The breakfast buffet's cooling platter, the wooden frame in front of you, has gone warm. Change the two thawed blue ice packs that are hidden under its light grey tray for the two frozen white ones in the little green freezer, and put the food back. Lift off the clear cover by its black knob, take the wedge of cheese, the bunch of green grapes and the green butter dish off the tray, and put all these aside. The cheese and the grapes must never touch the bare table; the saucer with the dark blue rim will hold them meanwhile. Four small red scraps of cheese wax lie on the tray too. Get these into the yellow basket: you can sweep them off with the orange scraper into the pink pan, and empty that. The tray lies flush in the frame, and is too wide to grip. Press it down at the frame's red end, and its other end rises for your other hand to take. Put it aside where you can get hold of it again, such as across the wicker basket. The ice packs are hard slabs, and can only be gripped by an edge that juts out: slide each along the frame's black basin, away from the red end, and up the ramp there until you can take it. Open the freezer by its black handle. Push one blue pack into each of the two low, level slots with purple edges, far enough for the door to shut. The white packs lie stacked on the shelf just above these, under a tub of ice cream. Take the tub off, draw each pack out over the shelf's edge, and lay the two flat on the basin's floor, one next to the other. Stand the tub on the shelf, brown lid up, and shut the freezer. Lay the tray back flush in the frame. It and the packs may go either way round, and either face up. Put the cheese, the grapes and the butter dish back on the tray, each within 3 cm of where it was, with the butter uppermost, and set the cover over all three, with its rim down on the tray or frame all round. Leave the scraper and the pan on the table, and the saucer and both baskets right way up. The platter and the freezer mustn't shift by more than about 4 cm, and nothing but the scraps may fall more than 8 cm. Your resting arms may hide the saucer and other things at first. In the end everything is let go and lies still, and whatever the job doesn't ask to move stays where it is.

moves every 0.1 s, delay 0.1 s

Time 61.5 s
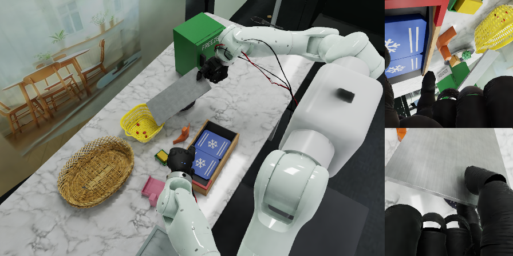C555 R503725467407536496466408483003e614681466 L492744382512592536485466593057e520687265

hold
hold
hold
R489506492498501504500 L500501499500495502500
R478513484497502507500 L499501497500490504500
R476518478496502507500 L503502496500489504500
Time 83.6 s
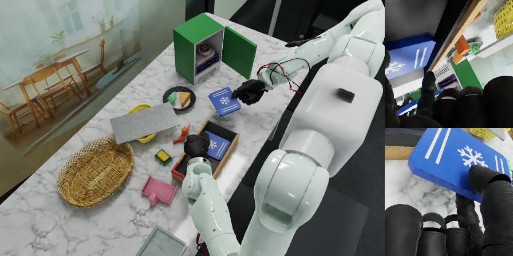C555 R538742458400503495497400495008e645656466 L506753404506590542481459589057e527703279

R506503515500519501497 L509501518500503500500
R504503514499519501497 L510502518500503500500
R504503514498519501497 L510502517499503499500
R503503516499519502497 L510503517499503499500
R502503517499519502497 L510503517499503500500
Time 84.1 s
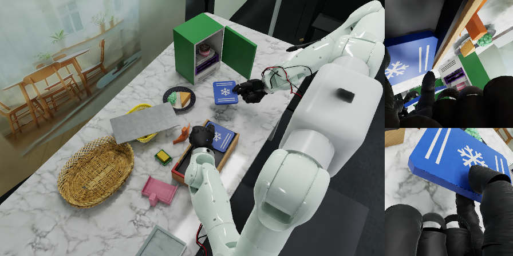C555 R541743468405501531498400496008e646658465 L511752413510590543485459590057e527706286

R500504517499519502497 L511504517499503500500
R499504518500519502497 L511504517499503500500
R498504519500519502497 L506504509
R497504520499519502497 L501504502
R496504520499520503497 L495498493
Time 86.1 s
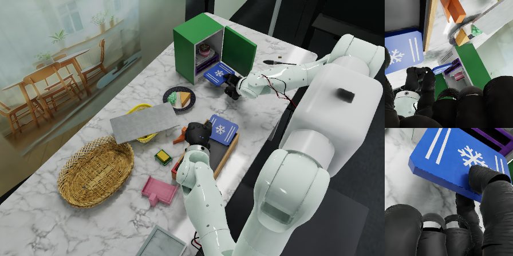C555 R536753497458497590502400497008e632694451 L507739406512590542489459591057e523701279

R496501505
R498500502
hold
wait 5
R497500502
R495500503
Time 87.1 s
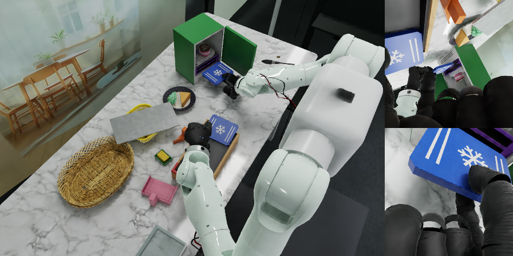C555 R534753498458497591502400497008e631695451 L507739406512590542489459591057e523701279

R494501504499500500497
R495502503
R495501504
R495500505
R497500503
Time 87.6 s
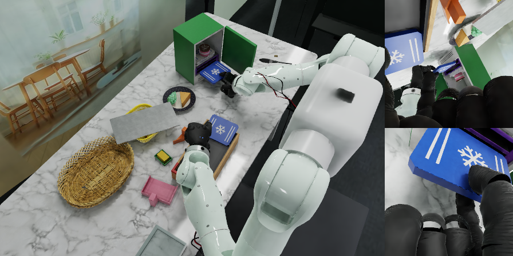C555 R532753500458497591502400498008e628695451 L507739406512590542489459591057e523701279

R497501503
R496501504
R496501504
R496501504
R495500504
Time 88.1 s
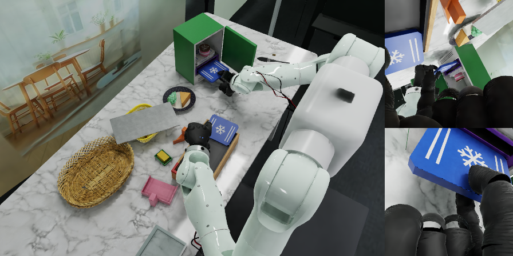C555 R530753503458497591502400498008e626696451 L507739406512590542489459591057e523701279

R496500504
R496501504
R495501504
R496501503
R496501503
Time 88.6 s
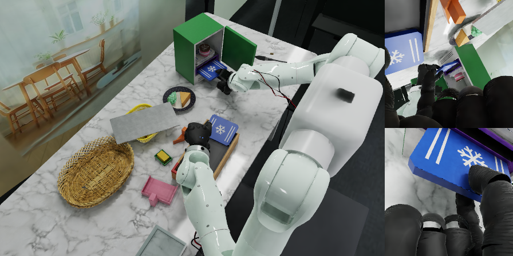C555 R528753505458497591502400498008e624697451 L507739406512590542489459591057e523701279

R495501504
R496500504
R496500504
R495501504
R496501503
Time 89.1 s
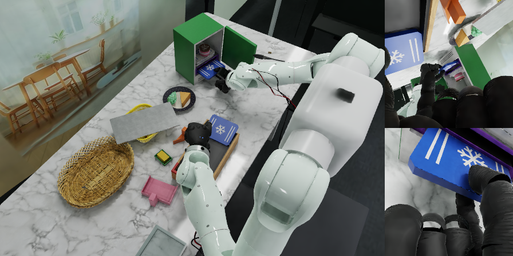C555 R526753507458497591502400498008e622697452 L507739406512590542489459591057e523701279

R496501503
R495501504
R496501503
R496501503
R495501504
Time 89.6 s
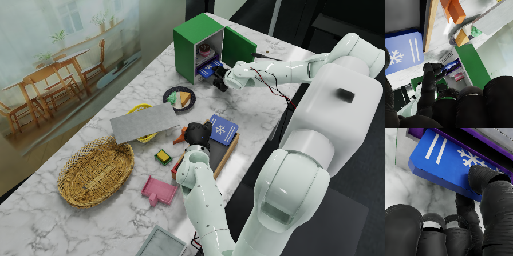C555 R524753510458497591502400498008e619697452 L507739406512590542489459591057e523701279

R496500504
R496500504
R495501504
R496501503
R498501501
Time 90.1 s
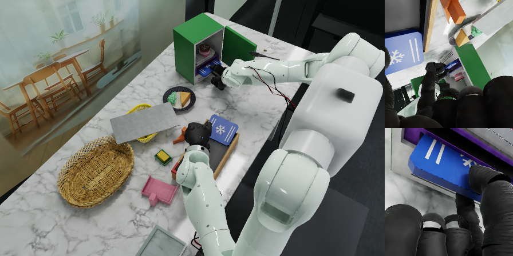C555 R521753512458497591502400498008e617697452 L507739406512590542489459591057e523701279

hold
hold
hold
R500501499500500499521
R500500499500500500521
R500500500500500500512
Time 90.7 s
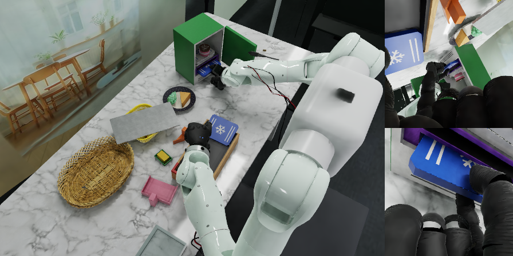C555 R521753512458497591502400498015e616697452 L507739406512590542489459591057e523701279

hold
hold
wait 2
R506500494
R512500488
R515500485
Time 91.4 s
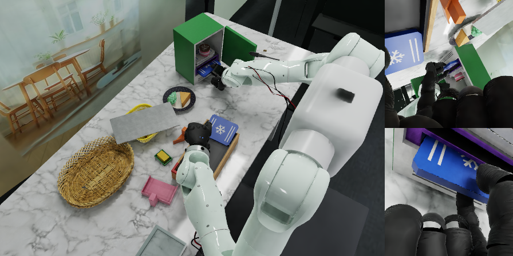C555 R522753510458498591502400498021e617697452 L507740406512590542489459591057e523701279

R515499486
R509499493495500495490
R504500500490501491490
R498496505489501491483
R498496506490501490488
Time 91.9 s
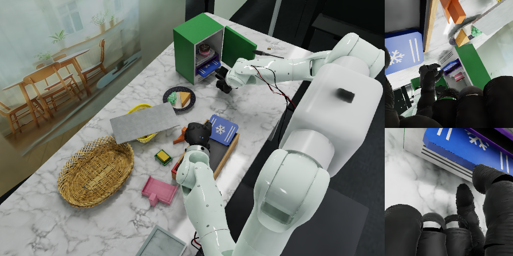C555 R527754506459511590493401509007e620695453 L507740406512590542489459591057e523701279

R492495513495501494500
R486496515
R490500511
R492500509
R493500508
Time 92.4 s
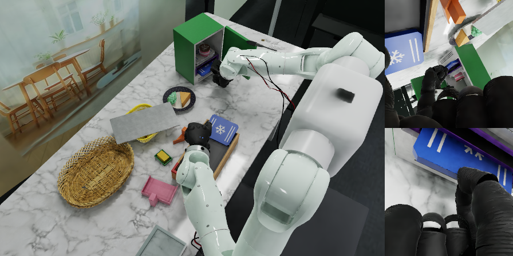C555 R523753511461520590486402516000e613694456 L507740406512590542489459591057e523701279

R493500507
R494501505
R495501505
R495501505
R495501505
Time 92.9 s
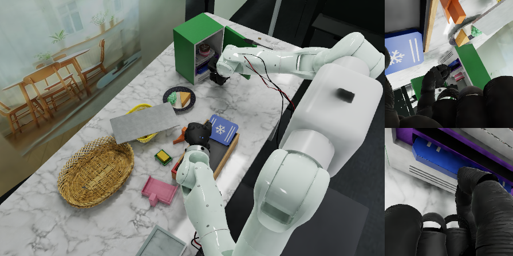C555 R520753514461520590486402516000e609694456 L507740406512590542489459591057e523701279

R496501503
hold
Re501496503
Re501497503
hold
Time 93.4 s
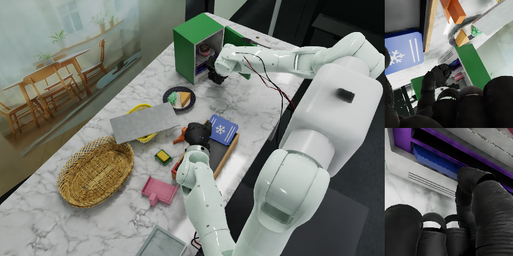C555 R519753515461520590486402516000e608694457 L507740406512590542489459591057e523701279

hold
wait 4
R510496489
R518492477
R519490470
R511493479
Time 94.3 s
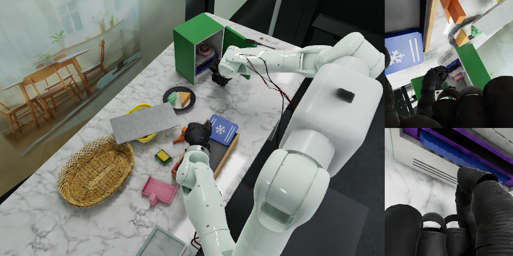C555 R524752510461520590485402516000e613692457 L507740406512590542489459591057e523701279

R508494481500492501514
R510493478500485500506
R512494476500481499505
R510494475500480499500
R510494476500481499505
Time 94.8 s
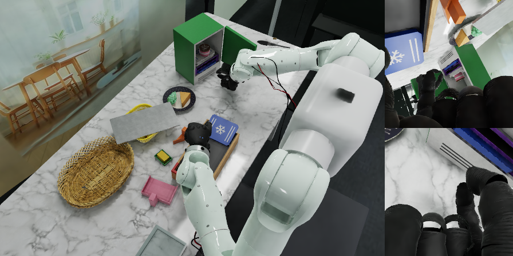C555 R529749499443521579482402512006e627687459 L507740406512590542489459591057e523701279

R509495476500481500505
R509495476500480500500
R510495476500480499500
R509495477500480499506
R508495477500480499506
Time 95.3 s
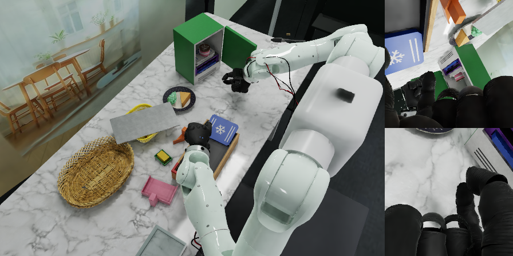C555 R533747487419521554478403505007e638675462 L507740406512590542489459591057e523701279

R508496476500481499506
R508497475500481498505
R506498475500480498506
R505498476500480499505
R504499476500480499506
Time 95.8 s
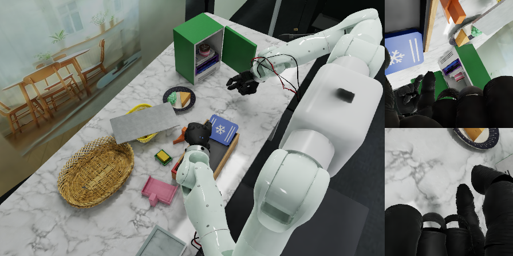C555 R537745475405523522475403496014e643663465 L507740406512590542489459591058e523701279

R503500475500481499500
R501501475500481499505
R499501475500480499500
R498501477500481500505
R496501477500481500505
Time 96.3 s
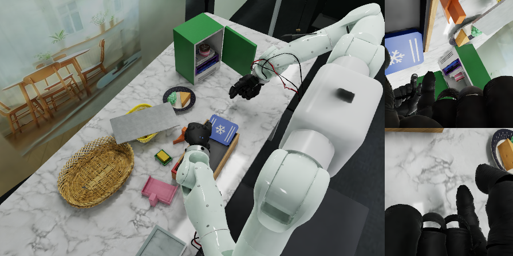C555 R538746462404526487476404486020e643660466 L507740406512590542489459591058e523701279

R495502476499481499506
R493502476499481500505
R495500486500490501500
R495500488499491500500
R496501484500488500500
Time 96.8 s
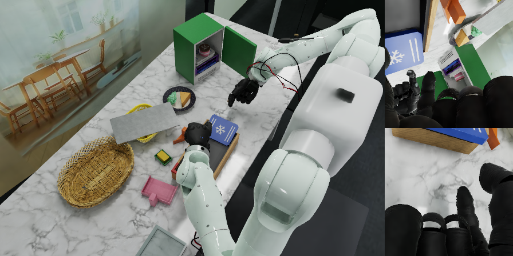C555 R537747452413527459480404480026e641664465 L507740406512590542489459591058e523701279

R494501485500489501500
R496500491499494500500
R496499493499495500507
R496499492500493500507
R496500491500493501500
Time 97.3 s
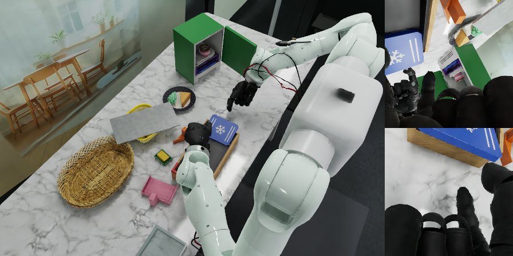C555 R536748447420528446482404477030e639668465 L507740406512590542489459591058e523701279

R496500492499494501500
R497500491499495500500
R496499492500495500500
R497499493500496500500
R497499496
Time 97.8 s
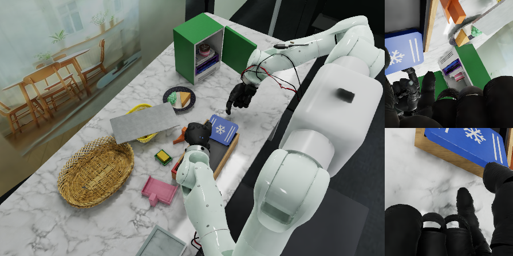C555 R535749443426528439484404475031e637670465 L507740406512590542489459591058e523701279

R498499498e497496503
R498499499e498496503
hold
hold
hold
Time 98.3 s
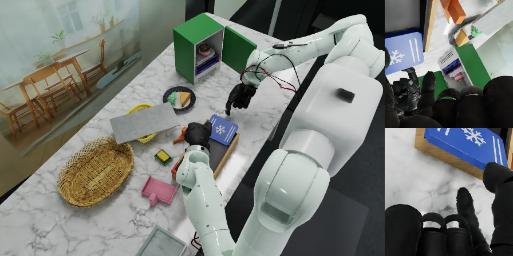C555 R535749443427528438484404475031e636670466 L507740406512590542489459591058e523701279

hold
R494502490500499502500
R489506480
R488507475
R490506478
R491505481
R491505481
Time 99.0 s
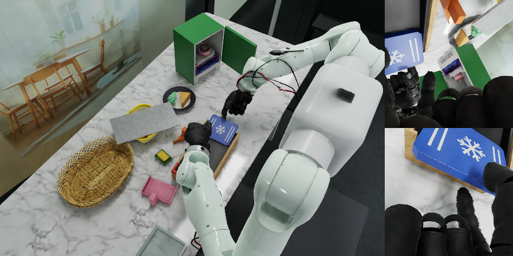C555 R530752435427527438486404474031e633676465 L507740406512590542489459591058e523701279

R495502487499500501468e494503501
R499500494499500501468e497497503
hold
hold
hold
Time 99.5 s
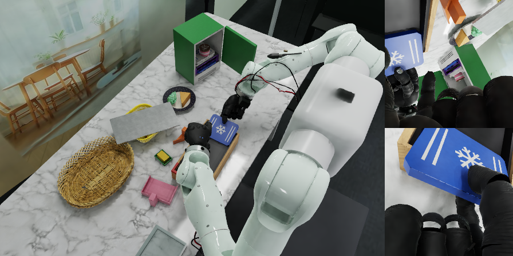C555 R528752431426526438487404475007e631677464 L507740406512590542489459591058e523701279

R504491506495500503497
R507482512489500506497
R510480520489501507497
R510480520489501507497
R506489513494500503497
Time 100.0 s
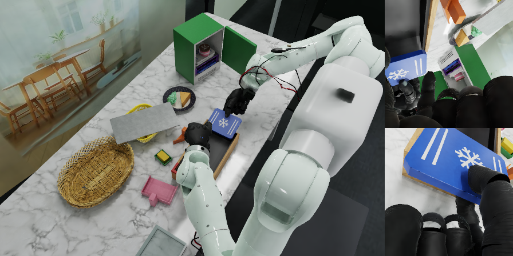C555 R531745435425510435496401490008e635671466 L507740406512590542489459591058e523701279

R502498506
hold
R498498500
R498498500
R498498500
R498498500
R498498500
hold
